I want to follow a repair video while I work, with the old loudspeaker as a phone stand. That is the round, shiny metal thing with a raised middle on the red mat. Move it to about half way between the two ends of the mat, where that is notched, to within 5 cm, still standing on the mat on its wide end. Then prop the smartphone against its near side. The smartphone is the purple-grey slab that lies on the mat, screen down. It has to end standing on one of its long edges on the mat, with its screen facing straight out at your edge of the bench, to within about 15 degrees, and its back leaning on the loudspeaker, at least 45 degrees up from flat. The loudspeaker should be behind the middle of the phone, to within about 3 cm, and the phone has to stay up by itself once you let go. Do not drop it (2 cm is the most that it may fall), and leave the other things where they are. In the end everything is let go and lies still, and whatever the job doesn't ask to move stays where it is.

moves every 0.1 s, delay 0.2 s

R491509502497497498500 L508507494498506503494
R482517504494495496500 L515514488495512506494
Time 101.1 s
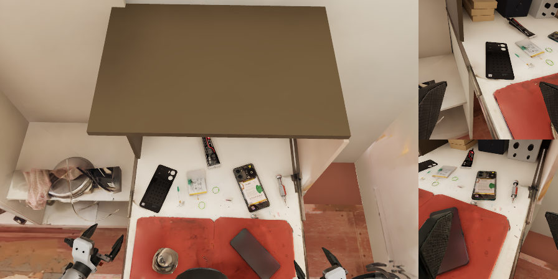C562 R573741290462527588592501539083e561745221 L436746305537530588593491464082e445751235

R475524506492493494500 L521518484494517508491
R473525506491492493500 L522519484494518508494
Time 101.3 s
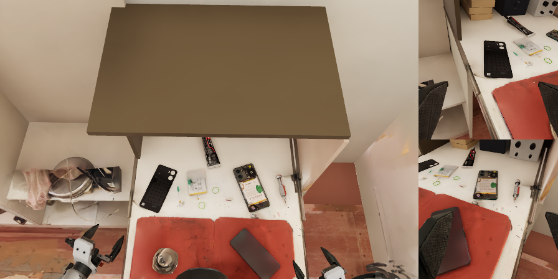C562 R571742290460529587591502541083e561745221 L437747304540532586592492461079e445750234

R473526505491492493500 L523518484495518509492
R473526505491492493500 L523519484495518509494e492486482
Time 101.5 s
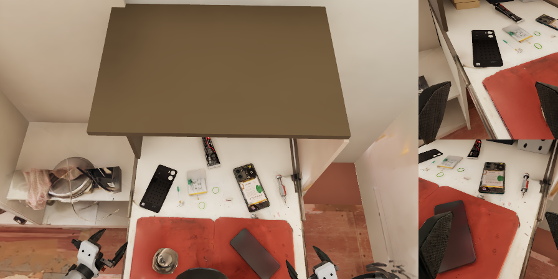C562 R567746291458534584590501544083e560745220 L441750301546537580588494452074e445750231

R473526505491492494500 L522519483494518509491e489483482
R472526505491492494500e506496500 L524517484495519508494
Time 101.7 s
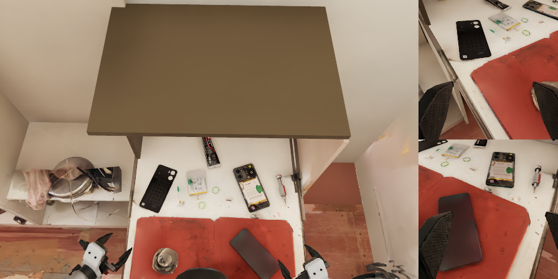C562 R563751292456540580588500548083e560745220 L444754298552542574582497443069e444748229

R472527505491492493500e508496502 L524516485496518507491
R471527505491491494500 L523518484495518508494
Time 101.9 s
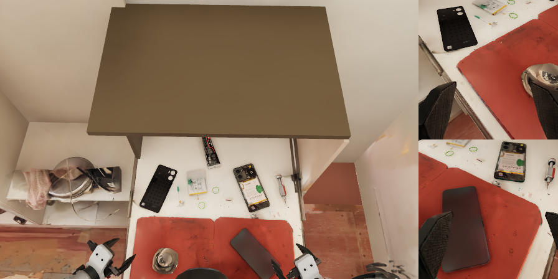C562 R558755293454546576585500552083e560745220 L448757295557549566576499435064e442745225

R473525505492492495500 L520518484494517508491e490486494
R477521504492493495500 L518516486495515507494e488484495
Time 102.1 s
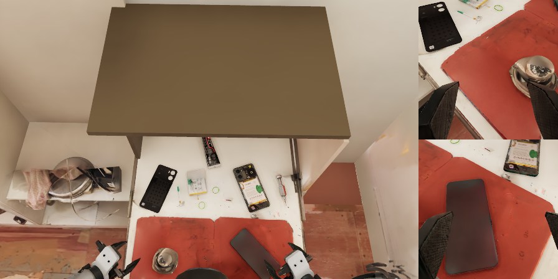C562 R554760294452552571583500556083e561744221 L452760293562552558569500427059e441744224

R480517503494494495500 L515512488496512505500
R487510501496496497500 L511506494499507502500
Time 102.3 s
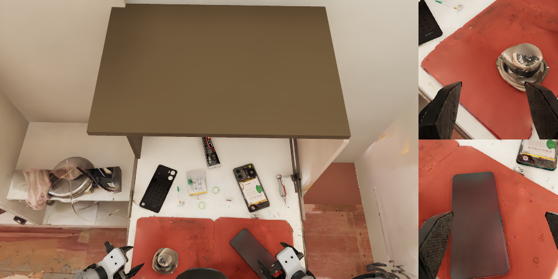C562 R550764295451557566580501560083e563744222 L455764290564559549561500420054e440742223

R490509501497497498500 L508504495499506502494
R491507502498498498500 L506505495499505503494
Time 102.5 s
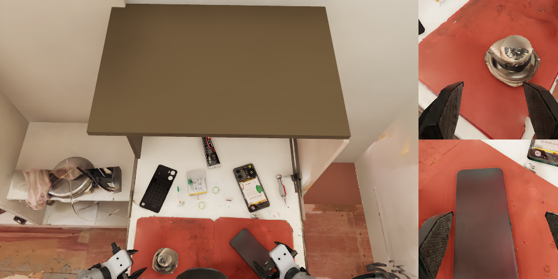C562 R547767295450561562578501562083e564745224 L458766288566561543555500417052e438740223

R491507502498497497500 L505506495498505503500e493491499
R492507501498498498500 L504505495499505503500e492490500
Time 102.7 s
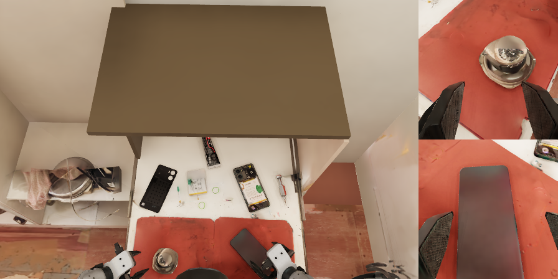C562 R545768295450562560577501563083e564745225 L459766287567562541552500415049e438739223

R493505502498498498500 L504503497499504502500
R494504502 L505502498
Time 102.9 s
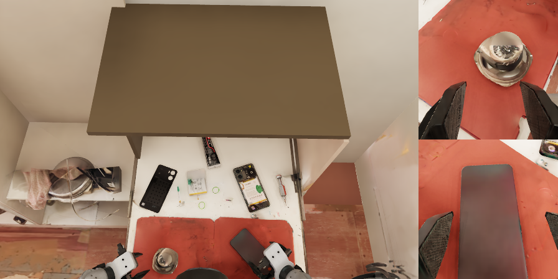C562 R544770295450564558577501564083e564745226 L460768286566565538549500413047e437738223

R495504502499498498500 L504502498499502501500
R495504501 L503502497499503501500
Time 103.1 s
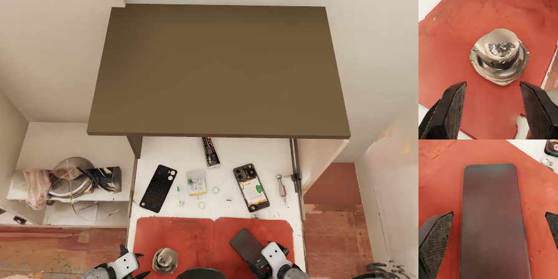C562 R543771296450565557576502565083e564745226 L461768285567565536547500412047e436737223

R495504501499498498500 L502503497499503502500
R496502501 L501502499
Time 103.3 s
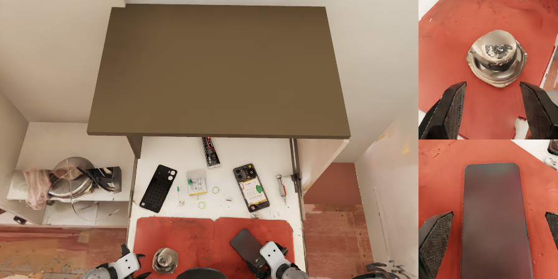C562 R542772296450566556576502566083e565746227 L462769285567566534546499411047e436737223

R498500501
hold
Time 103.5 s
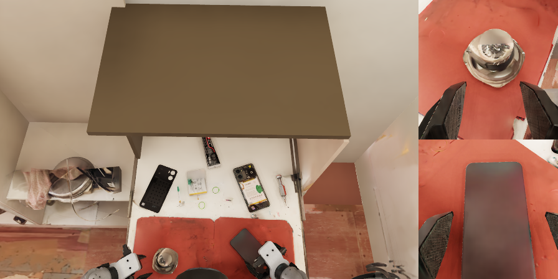C562 R541772296450567555575502566083e565746228 L462769284567566533545499411047e436737223

hold
R499499501
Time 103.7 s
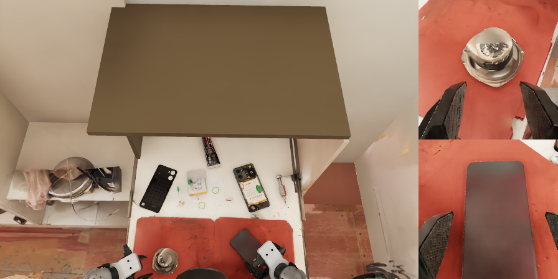C562 R541773296450567555575502566083e565746228 L462770284567567532544499410047e436737223

hold
hold
hold
